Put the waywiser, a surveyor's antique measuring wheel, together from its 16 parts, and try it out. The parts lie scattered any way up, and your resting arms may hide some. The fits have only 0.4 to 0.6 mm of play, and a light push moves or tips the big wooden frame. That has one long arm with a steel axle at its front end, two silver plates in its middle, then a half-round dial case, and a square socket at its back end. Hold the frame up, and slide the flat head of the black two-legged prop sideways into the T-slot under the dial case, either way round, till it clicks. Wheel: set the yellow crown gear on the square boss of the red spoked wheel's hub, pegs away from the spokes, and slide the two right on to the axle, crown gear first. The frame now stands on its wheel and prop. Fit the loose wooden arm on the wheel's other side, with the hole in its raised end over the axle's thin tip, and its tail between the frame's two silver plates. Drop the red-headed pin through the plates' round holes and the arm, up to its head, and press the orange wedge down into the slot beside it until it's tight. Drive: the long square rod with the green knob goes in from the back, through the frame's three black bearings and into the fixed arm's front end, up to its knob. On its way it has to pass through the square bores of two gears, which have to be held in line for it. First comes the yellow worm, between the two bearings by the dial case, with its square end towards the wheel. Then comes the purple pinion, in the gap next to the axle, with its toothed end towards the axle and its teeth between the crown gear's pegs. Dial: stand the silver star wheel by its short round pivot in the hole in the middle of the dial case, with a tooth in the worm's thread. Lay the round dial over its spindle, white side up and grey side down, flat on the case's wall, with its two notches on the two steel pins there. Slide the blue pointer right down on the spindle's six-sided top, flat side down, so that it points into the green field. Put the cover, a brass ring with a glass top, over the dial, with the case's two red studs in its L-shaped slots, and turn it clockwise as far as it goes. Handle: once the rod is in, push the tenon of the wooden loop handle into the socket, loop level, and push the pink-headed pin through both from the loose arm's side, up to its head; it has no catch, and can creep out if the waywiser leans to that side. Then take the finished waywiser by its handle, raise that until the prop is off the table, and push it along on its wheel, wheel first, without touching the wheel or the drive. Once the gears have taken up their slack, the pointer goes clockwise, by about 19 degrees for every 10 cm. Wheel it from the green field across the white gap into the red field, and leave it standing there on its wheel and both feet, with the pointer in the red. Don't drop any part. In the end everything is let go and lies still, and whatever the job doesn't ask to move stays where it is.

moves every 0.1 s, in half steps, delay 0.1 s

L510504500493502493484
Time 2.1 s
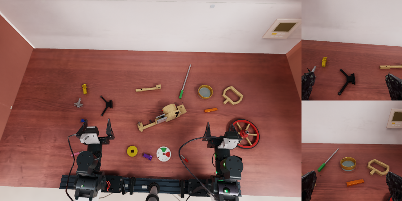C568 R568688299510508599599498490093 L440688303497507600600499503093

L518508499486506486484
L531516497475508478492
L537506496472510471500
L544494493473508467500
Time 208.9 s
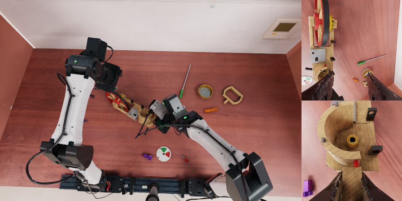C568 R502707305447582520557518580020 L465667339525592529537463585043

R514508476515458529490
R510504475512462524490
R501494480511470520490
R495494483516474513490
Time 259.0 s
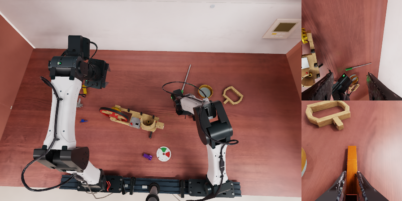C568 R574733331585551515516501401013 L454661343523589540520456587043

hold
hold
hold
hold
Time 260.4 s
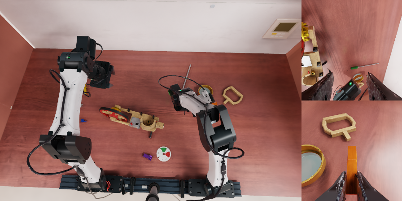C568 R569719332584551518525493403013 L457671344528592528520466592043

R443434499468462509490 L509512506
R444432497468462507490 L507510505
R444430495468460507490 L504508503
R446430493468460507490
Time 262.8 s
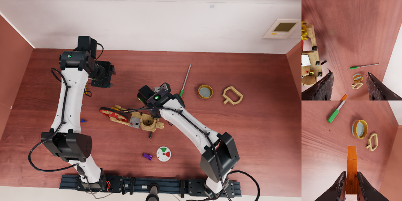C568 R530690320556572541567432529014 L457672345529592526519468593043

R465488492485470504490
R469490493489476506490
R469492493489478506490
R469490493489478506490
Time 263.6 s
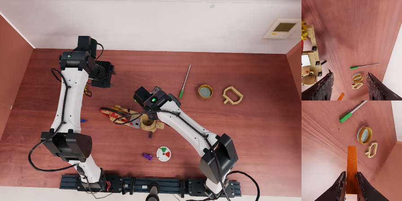C568 R525689319551575543555434551014 L457672345529592526519468593043

R478494496496490510490
R482494497498494510490
R483496495498496510490
R485496495498496510490
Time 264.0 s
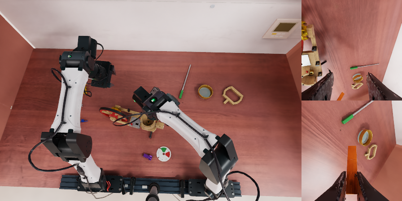C568 R524689319550575543554434553014 L457672345529592526519468593043

R487496496499496508490
R490494496501498506490
R494492497
R498490500
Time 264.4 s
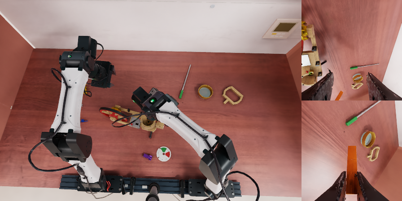C568 R523690318547577543555436555014 L457672345529592526519468593043

R502490500
R502490500
R502490500
R502496500
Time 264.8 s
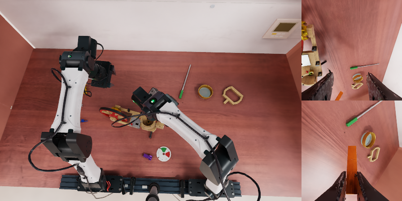C568 R523689318546577543555437554014 L457672345529592526519468593043

hold
R488500498492486497490
R474500496487472494490
R463498492481460491490
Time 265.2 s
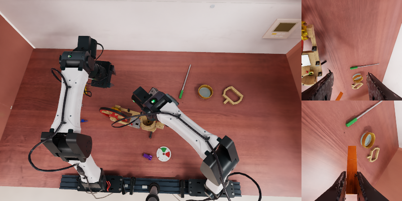C568 R521688318545578544553437557014 L457672345529592526519468593043

R457500489478454488490
R457500489478452486490
R457504489476450484490
R459506489476450484490
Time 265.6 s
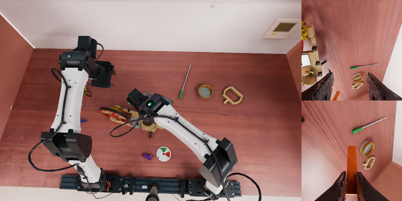C568 R515686317538580547534441573014 L457672345529592526519468593043

R458508487476448484490
R458512487477448482490
R458512485477448482490
R456512485479448482490
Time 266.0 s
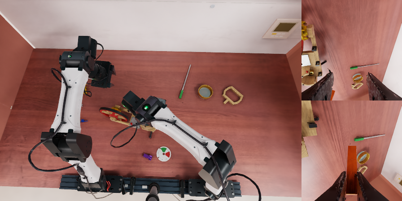C568 R510685315532582548514446583014 L457672345529592526519468593043

R456514485479448482490
R456516485479446482490
R456516485479446480490
R456518483479446480490
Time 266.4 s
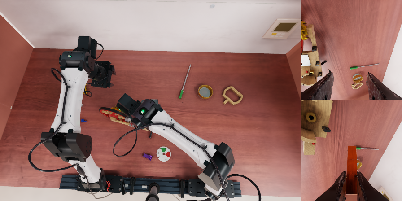C568 R504684313524584549485453587014 L457672345529592526519468593043

R457518481481446481490
R457522479481446479490
R457522479481446479490
R455522478483446479490
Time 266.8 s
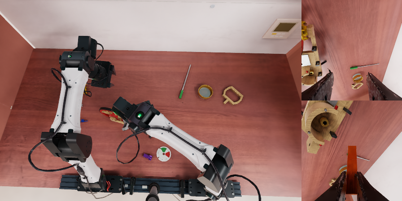C568 R498682311517585550459460582014 L457672345529592526519468593043

R457524481483446479490
R457528479483446479490
R457528479484446477490
R455532476484444477490
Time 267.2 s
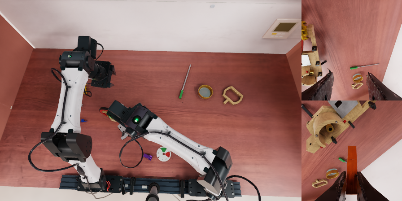C568 R492681308510586550437467570014 L457672345529592526519468593043

R453534476486444477490
R458544475486444475490
R460550473484446473490
R466570472485446471490
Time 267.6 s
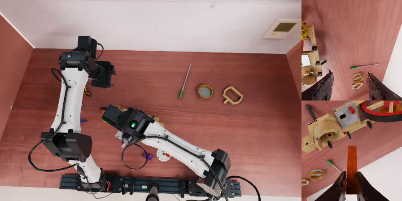C568 R486680305502587549418473551014 L457672345529592526519468593043

R468588474483446471490
R484586477484462473490
R502594488484474473490
R508596499487484478490
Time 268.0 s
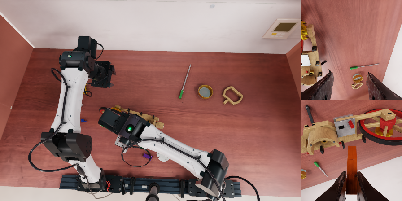C568 R480684304497588548408479534014 L457672345529592526519468593043

R513596504487488480490
R518590503485492479490
R521582508487496482490
R521578508489498482490
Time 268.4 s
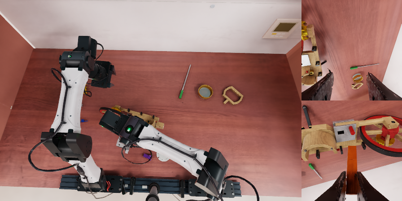C568 R480689305496588548407480530014 L457672345529592526519468593043

R521578506489500482490
R521576506489500482490
R521576508491500482490
R523576508491500482490
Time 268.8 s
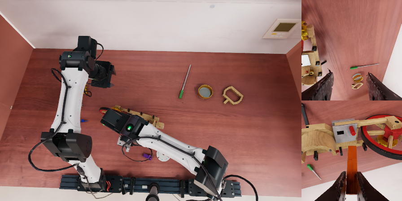C568 R480691307497588548406481529014 L457672345529592526519468593043

R524572504491500482490
R524568502491502482490
R522562500491502482490
R520562499491502482490
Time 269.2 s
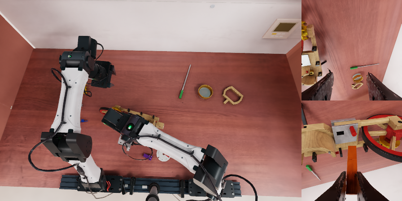C568 R480693308497588548406481529014 L457672345529592526519468593043

R520560499491502482490
R520558499490502484490
R520550499492502487490
R514528500495500491490
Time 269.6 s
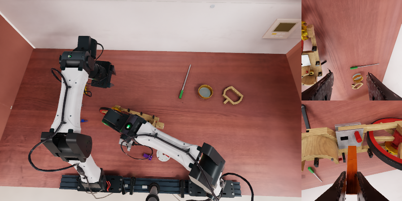C568 R482699308502589545405487530014 L457672345529592526519468593043

R506508499
R502500498
R502500500
R500500500
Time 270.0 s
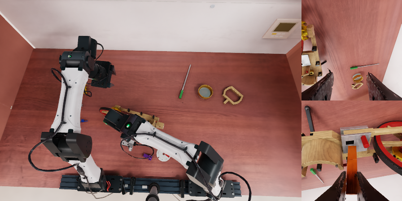C568 R483701308504590544405489530014 L457672345529592526519468593043

R498500500500500502490
R498500500
R498502498
R496502497
R496504497499498504490
R494504497
R497504495
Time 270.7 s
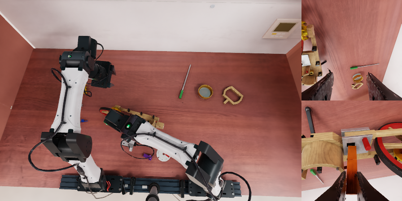C568 R483702308504590544405490529014 L457672345529592526519468593043

R494500497
R494498497
R498496498
R501494496500500502490
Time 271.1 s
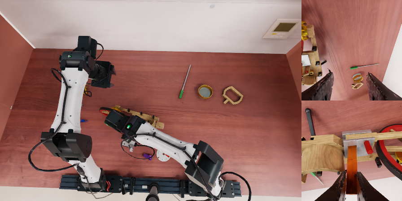C568 R483703308504590544405490529014 L457672345529592526519468593043

R503494496
R505496495498500500490
R505496495
R505494497
R503494496
R503494496
R501494496
R500494498
R500494498
R500494498
R500494498
R498496498
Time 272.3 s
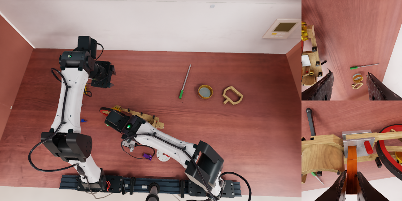C568 R483703307504590544405490529014 L457672345529592526519468593043

R498496498
R498496500
R500494500
R496498497499500496490
R494502497496500489490
R488502500496500485490
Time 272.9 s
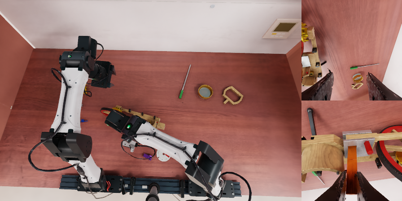C568 R486703306508591541405495529014 L457672345529592526519468593043

R474508508498500488490
R472516512498500486490
R472516510501500484490
R472514510504500490490
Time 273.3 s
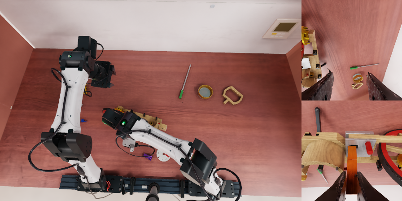C568 R485702306515592537404504529014 L457672345529592526519468593043

R474514510507502495490
R478514509506502499490
R481512507506502499490
R481512507506500499490
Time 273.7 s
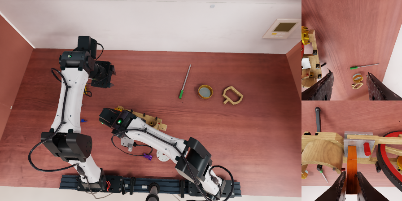C568 R484702306518591536405507529014 L457672345529592526519468593043

R481512507506500499490
R485510506
R489504506
R491500505
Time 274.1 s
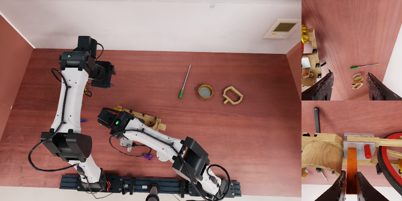C568 R483704307519591538405508529014 L457672345529592526519468593043

R495500503
R496498501
hold
hold
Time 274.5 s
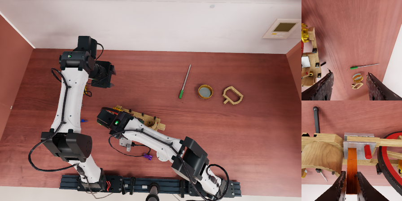C568 R482704307519590538405507530014 L457672345529592526519468593043

hold
R500508502502502502490
R500518502504504503490
R504518499
R518526491497504493490
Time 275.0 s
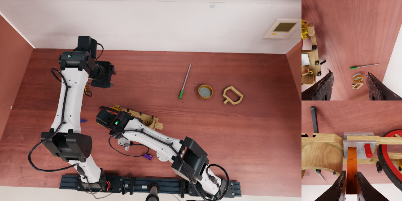C568 R480704308515590541405502531014 L457672345529592526519468593043

R524530488493502491490
R524532488493502491490
R525534486491502490490
R525536484489502490490
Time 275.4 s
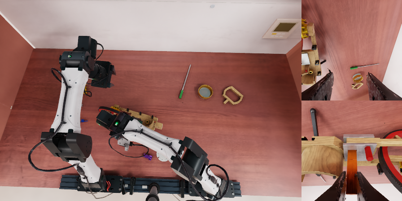C568 R480705308516590541405502532014 L457672345529592526519468593043

R525540482488500488490
R525538482488500488490
R525538482488500488490
R523538482488500488490
R525538482488500488490
R525536482488500488490
R523534484489500490490
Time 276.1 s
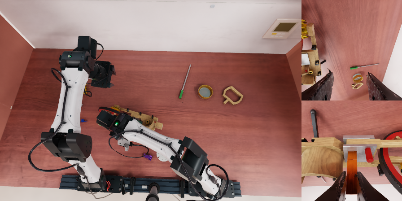C568 R481706308516590540405503532014 L457672345529592526519468593043

R518530487491500492490
R510516491492500497490
R511516492493500495490
R512516490493500495490
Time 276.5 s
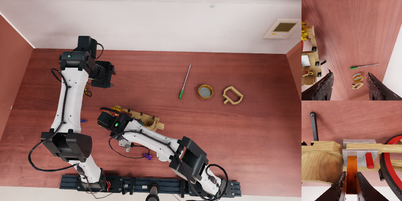C568 R482708307518590540405505532013 L457672345529592526519468593043

R510516489492500497490
R510516489493500495490
R510516489493500495490
R510516491492500497490
R510516491492500497490
R510516489493500495490
R510516489493500495490
R510516489492500497490 L483512507503506507500
R510516491492500497490 L467526515506512515500
R510516489493500495490 L450548522505524521500
R510516489493500495490 L435568524502530527500
R510516489492500497490 L440564518500526524500
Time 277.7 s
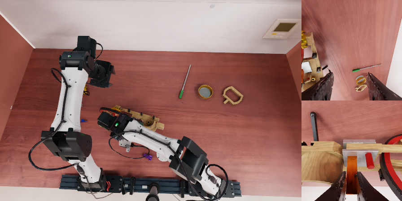C568 R482708307518590540405505532014 L455675347526593527528466590043

R510516491492500497490 L438560518502530525500
R510516489493500495490 L436556522504536527500
R510516489493500495490 L444544517503528521500
R510516489492500497490 L441554517500532522500
